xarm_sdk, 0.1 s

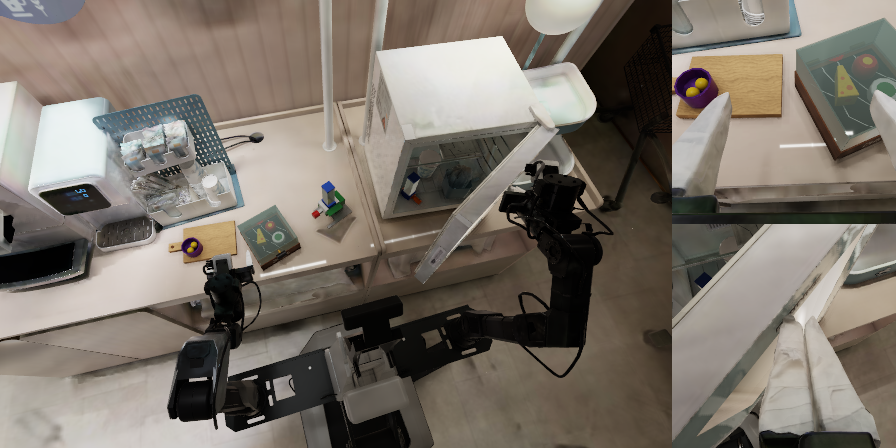R 237 -421 442, 74 -32 -59, -39 -92 1, 0. L 357 285 205, 91 -4 -41, -7 -100 -6, 90. Camera -51 93 1136, 41 -12 -90, -28 -96 0
right.set_servo_cartesian([237.3, -420.7, 441.5, 178.9, -53.8, -22.3])
right.set_gripper_position(0)
left.set_servo_cartesian([356.9, 285.0, 204.9, -172.1, -65.8, -11.1])
left.set_gripper_position(778)

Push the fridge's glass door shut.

right.set_servo_cartesian([268.0, -403.0, 440.9, 179.6, -53.6, -17.8])
left.set_servo_cartesian([356.8, 285.0, 204.8, -172.0, -65.7, -11.2])
left.set_gripper_position(781)
